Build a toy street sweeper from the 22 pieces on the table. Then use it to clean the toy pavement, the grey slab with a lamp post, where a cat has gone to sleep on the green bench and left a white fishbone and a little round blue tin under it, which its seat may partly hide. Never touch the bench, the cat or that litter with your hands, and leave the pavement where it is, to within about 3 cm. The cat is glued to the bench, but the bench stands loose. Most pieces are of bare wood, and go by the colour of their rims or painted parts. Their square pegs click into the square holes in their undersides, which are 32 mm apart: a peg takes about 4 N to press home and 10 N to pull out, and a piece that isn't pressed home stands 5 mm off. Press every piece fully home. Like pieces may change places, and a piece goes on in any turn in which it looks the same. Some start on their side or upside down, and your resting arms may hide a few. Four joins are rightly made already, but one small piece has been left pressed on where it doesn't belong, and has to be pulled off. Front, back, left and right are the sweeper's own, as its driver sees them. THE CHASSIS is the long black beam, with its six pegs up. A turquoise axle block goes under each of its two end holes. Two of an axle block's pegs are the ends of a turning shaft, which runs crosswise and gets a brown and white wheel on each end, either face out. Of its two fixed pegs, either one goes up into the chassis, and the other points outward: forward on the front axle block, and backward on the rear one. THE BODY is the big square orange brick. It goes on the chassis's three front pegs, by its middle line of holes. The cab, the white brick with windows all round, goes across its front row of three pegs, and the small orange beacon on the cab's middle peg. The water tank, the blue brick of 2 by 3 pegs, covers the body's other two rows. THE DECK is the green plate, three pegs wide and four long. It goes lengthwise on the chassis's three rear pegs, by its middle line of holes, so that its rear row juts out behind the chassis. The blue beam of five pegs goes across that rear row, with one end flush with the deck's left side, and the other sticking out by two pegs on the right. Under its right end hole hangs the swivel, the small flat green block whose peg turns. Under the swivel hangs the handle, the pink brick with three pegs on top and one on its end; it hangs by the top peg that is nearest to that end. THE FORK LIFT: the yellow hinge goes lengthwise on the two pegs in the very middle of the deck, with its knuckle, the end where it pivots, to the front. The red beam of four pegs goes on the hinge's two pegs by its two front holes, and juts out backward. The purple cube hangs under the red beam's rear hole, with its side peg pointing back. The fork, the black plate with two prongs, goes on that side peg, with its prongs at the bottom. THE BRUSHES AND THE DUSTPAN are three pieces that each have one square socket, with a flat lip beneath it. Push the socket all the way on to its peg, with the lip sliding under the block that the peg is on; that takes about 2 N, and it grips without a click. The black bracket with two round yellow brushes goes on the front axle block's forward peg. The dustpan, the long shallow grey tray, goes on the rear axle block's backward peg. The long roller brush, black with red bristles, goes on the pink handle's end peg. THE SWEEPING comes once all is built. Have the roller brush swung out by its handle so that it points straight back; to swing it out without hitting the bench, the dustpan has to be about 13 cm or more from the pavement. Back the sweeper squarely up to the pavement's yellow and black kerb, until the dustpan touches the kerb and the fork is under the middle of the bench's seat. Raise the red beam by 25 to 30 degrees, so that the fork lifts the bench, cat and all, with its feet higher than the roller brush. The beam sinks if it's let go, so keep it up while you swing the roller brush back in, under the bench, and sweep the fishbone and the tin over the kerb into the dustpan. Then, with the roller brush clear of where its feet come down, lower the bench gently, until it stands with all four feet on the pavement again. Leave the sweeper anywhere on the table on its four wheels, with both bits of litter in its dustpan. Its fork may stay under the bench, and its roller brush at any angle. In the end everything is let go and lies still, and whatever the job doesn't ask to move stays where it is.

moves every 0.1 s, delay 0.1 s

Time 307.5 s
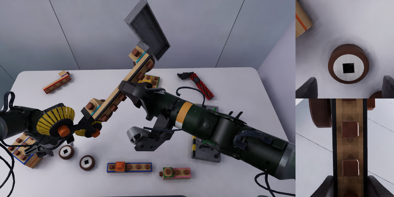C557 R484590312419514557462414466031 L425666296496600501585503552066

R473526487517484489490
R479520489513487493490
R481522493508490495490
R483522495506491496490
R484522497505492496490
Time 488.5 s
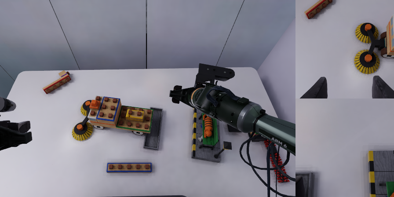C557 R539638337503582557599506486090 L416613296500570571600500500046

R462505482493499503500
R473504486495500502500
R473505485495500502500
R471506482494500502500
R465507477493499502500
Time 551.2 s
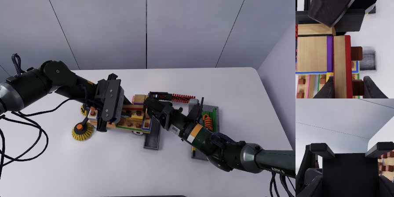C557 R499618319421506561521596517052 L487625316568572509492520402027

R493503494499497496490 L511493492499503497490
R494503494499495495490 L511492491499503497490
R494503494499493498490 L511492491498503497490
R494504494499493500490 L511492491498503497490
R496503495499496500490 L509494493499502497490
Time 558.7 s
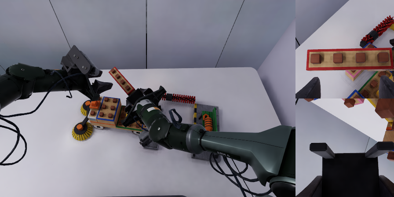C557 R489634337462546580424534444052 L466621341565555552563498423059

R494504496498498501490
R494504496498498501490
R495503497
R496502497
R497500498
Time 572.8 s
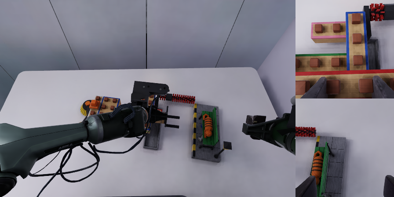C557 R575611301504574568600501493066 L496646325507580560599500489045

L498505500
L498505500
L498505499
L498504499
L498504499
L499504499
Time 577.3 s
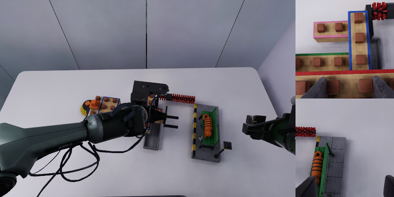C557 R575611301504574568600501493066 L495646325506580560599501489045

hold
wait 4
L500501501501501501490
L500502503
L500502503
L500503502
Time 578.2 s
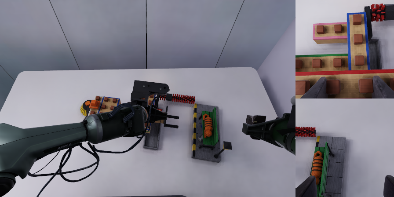C557 R575611301504574568600501493066 L495645325506579560599501488045

L499504501
L499504500
L499505500
L499505499
L499507499
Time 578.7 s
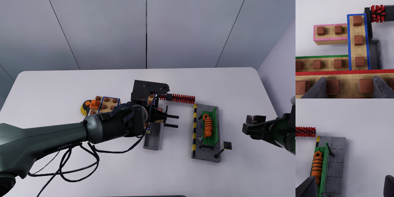C557 R575611301504574568600501493066 L495645326506579561599502488045

L499508499
L499508498
L500509498
L500508499
L500508499
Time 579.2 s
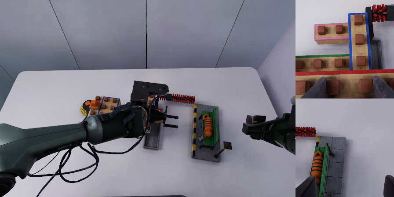C557 R575611301504574568600501493066 L495646325506579561599502488045

L500508499
L499507499
L500507499
L500507499
L500506499
L500505500
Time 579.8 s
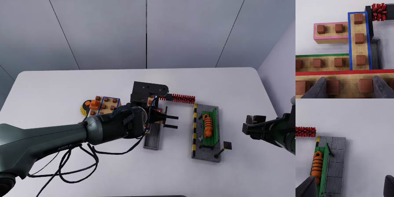C557 R575611301504574568600501493066 L495646325506579561599502488045

L500504500
L499503500
hold
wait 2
L497513497497499501490
L494526494495497502490
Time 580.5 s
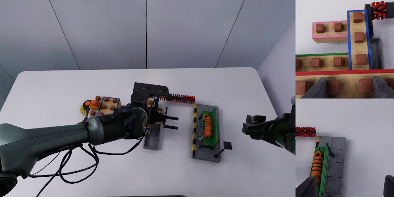C557 R575611301504574568600501493066 L495647325506579561599502487045

L492532490494497504490
L490538487493496506490
L490536487493497504490
L489532488494497502490
L488530489492496502490
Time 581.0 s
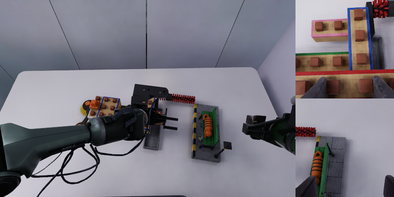C557 R575611301504574568600501493066 L495649325506579561599502488045

L488529489490496502490
L490529489490496504490
L490531488489497506490
L495516493495498504490
L499502499500499500490
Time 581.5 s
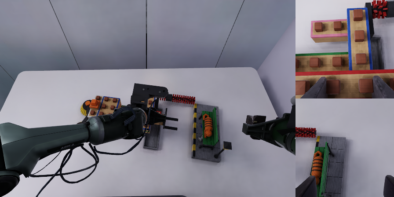C557 R575611301504574568600501493066 L495649325507580560599501487045

L500498499
L500494499500499499490
L500495499
L500496499
L500496499
L500496499
L500496499
L500496499
L500496499
L500496500
L501496500
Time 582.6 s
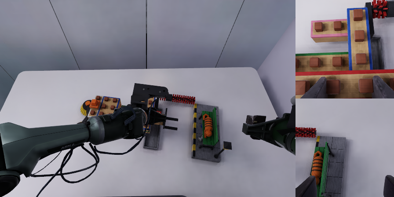C557 R575611301504574568600501493066 L495649325507580560599501487045

L501496500
L501496500
L501496500
L501496501
L501497501
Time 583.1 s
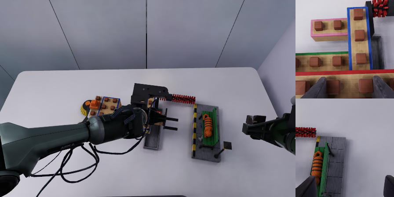C557 R575611301504574568600501493066 L495649325507580560599501487045

L500497501
L500497501
L500497501
L500498501
L509501498
L518505496502500500490
L526504494
L530505493
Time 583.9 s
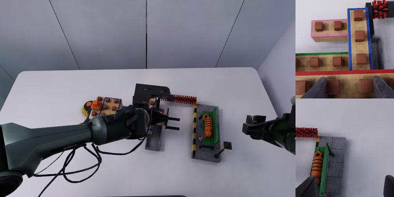C557 R575611301504574568600501493066 L498649324507580560599500489045

L531504494
L529504495
L528505496500503502490
L528505496500503502490
L528505496500503502490
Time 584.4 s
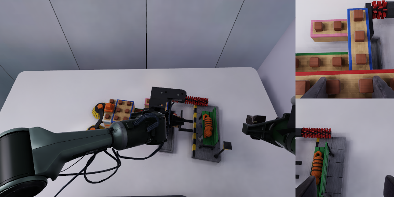C557 R575611301504574568600501493066 L509649322507579561599499489045

L528505495501503502490
L528505495501503502490
L526505495501503502490
L520505496500503502490
L517505497500503503490
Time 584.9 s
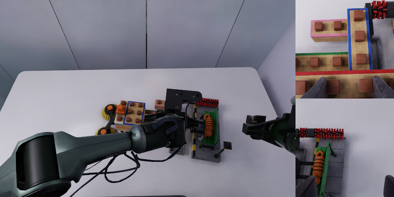C557 R575611301504574568600501493066 L520649321507579561599499489045

L515505498501503503490
L514505497501503502490
L512505497501503502490
L511505498501503502490
L511505498501503502490
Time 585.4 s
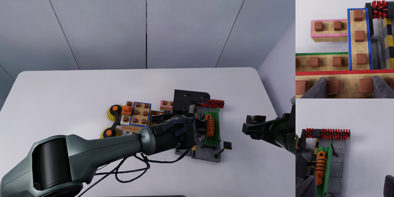C557 R575611301504574568600501493066 L525649320507579560599499489045

L510505498501503502490
L509505499501503502490
L508505499501503503490
L506505499501503502490
L505505499501503502490
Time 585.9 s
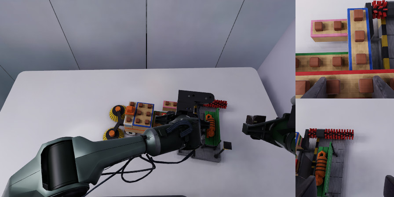C557 R575611301504574568600501493066 L527649319507579560599500489045

L505505499501503502490
L504505499501503502490
L504505499501503501490
L504505499501503501490
L504505499501503501490
L504504499
L504504499
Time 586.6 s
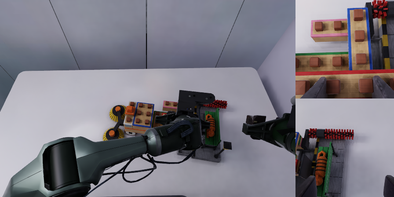C557 R575611301504574568600501493066 L527649319506579560599501489045

L504504499
L504504499
L503503500
L503503500
L503503500
L504504498500502499490
L505504497500503498490
L505504497500503498490
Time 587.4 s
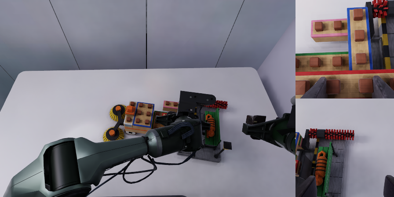C557 R575611301504574568600501493066 L527649319506579561599502487045

L504504497499503498490
L504504497
L504504497
L504504497
L504504497
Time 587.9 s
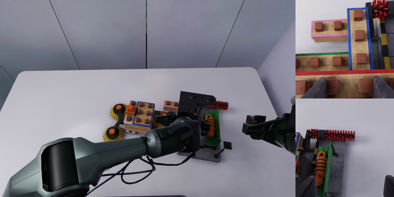C557 R575611301504574568600501493066 L527649319507579561599502486045

L504504497
L504504497
L506505497
L507506497499500497490
L507506497
L507505497
L507506497
L507506497
L507506497
L507505497
L507505497
L507505497
R495504494495494498460 L504501499499500497490
R491508489489489495460 L501497500500500496490
R483502490487482495460 L501496500500500494490
R477492494488479496468 L502495500499500493490
R477479506494482499480 L502494501499500493490
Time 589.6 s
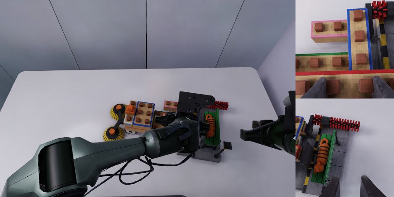C557 R572613299500580561600496505011 L527649319509578562599500485045

R476471514499486503500 L502493501499500492490
R478467520503490505500 L502492501499500492490
R483476515502493504500 L503492501499500493490
R483476516502495506500 L503493501499500493490
R483474519503496508500 L502492501499500492490
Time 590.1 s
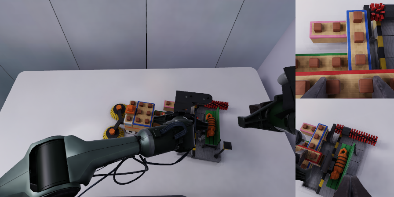C557 R564601305488579560598499520000 L527648319513578561599495485045

R481468523504497510500 L502492501499500492490
R484475517503498507500 L502492501499500493490
R484476519502499509500 L502492501499500493490
R483475522501500511500 L502491501499500492490
R480471527501501513500 L501491501499500491490
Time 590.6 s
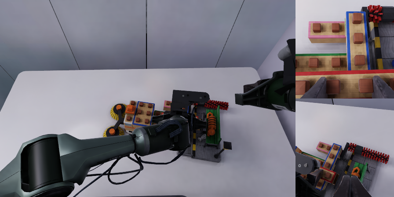C557 R558592313480575563597507522000 L527648319517578561598490485045

R484478519501501510500 L502491501499500492490
R483481521499501512500 L502491501499500492490
R480480525498502513500 L501491501499500491490
R477477531498502516500 L501490501498500490490
R482484521498502512500 L502491501499500492490
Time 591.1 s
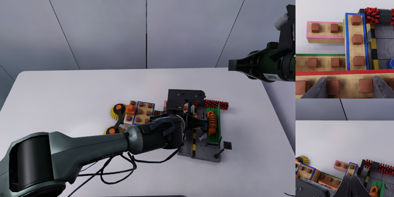C557 R551584324471572563596522519000 L526647319523577560597483485045

R481491523496502512500 L502491501499500492490
R478494527494502513500 L501490502499500492490
R476495531493502515500 L501490501499500491490
R475503531491503514500 L500490501499500491490
R474510530489503513500 L500489502499500490490
